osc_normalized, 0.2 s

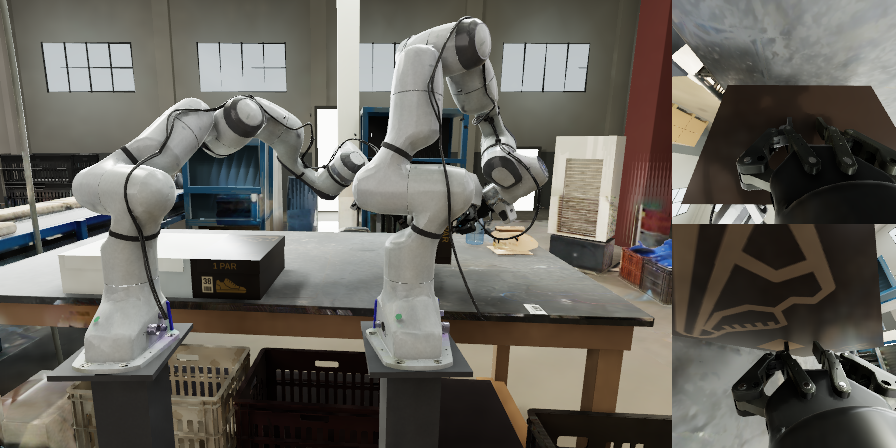R 459 -529 174, 56 57 -60, 78 -13 61, 44. L 480 -384 172, -20 -62 -76, 98 -15 -13, 44. Camera -883 -130 437, 98 -2 -19, -2 -100 0

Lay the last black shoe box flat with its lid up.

[-0.061, 0.018, 0.110, 0.002, 0.193, 0.156, 0.01, -0.088, 0.023, 0.129, 0.039, 0.198, 0.168, 0.00]
